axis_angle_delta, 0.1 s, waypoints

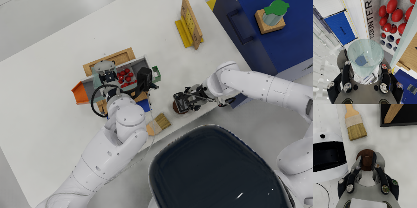R 349 -173 38, 17 64 -75, 97 -25 1, 28. L 526 16 303, 82 -8 -57, -52 34 -79, 75. Camera 195 47 1314, 16 -11 -98, -56 -83 0

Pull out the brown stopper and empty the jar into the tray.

right position: -0.2 -0.1 -0.1; rotation: -0.89 0.42 0.17 0.2; gripper: 0.0
left position: 0.3 0.9 0.2; rotation: -0.91 0.41 0.00 13.7; gripper: 3.5
